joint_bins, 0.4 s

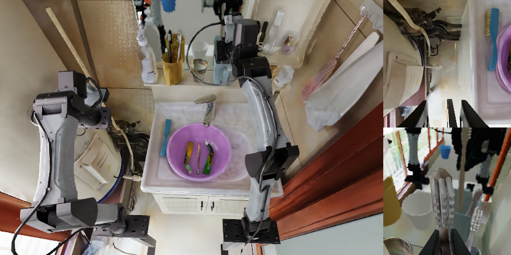R joints 14 112 136 -39 1 -3, 538 -123 469, 94 21 -25, 23 -97 5, 10. L joints 10 78 99 -84 5 9, 280 285 318, 46 0 -89, 0 -100 0, 29. Camera -121 -35 873, 57 3 -82, 4 -100 -1

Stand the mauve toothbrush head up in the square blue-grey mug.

129 132 128 125 129 127 0 128 128 128 128 128 128 76
